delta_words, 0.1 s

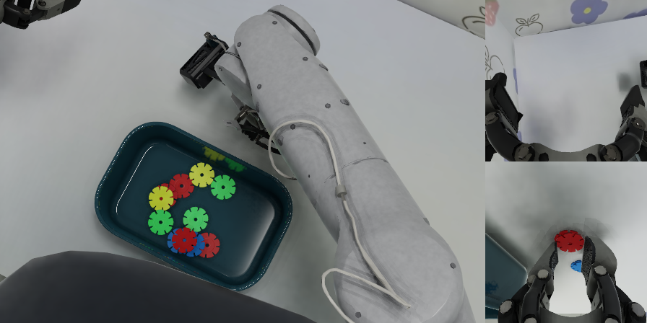R 42 1021 247, 5 100 -5, 65 1 76, 29. L -236 794 380, 48 58 66, 80 3 -60, 121. Camera 1037, 0 98 18, 100 0 0

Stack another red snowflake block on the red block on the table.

R right 0 close 4
